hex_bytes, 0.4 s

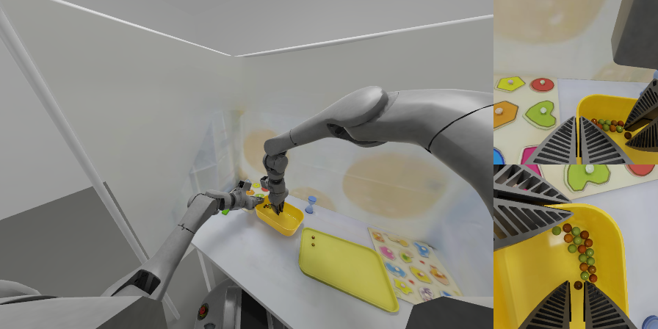R 174 569 547, 19 97 14, 74 -24 63, 19. L 88 539 604, 66 49 57, 71 -17 -68, 4. Base. Camera 592, 0 46 89, 100 0 0

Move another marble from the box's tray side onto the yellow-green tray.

8097F58207F280C7F5E2F800800800800800800FFF800800800
